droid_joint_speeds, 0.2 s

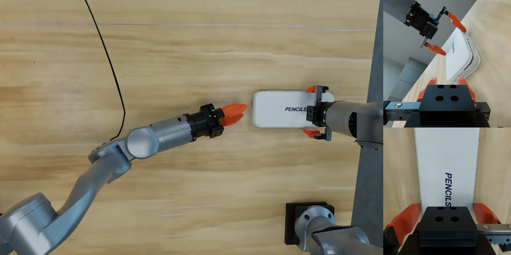R joints 5 107 -55 36 0 -84, 295 -381 32, 4 1 -100, 100 -1 4, 90. L joints -57 148 -64 -72 -16 62, 294 -205 56, 25 -95 -19, -56 2 -83, 32. Camera 341 -15 734, -12 -11 -99, 0 -99 11

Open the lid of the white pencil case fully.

[-0.01, -0.01, 0.01, -0.01, 0.01, 0.00, 0.11, 0.00, 0.00, 0.00, 0.00, 0.00, 0.00, 0.65]
